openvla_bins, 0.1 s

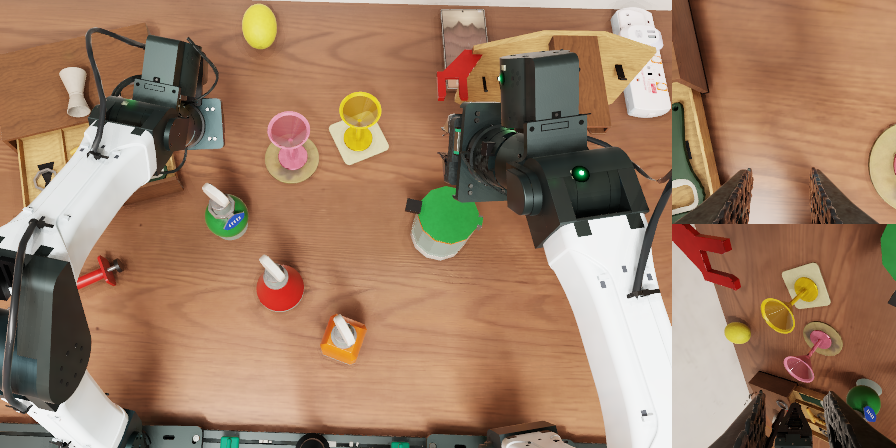R 135 -96 679, -27 -27 92, -3 96 27, 29. L -202 -148 849, -1 -20 98, 100 -3 0, 31. Camera 869, 0 -32 -95

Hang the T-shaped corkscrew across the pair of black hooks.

128 128 128 128 128 128 81 117 129 128 128 127 124 80
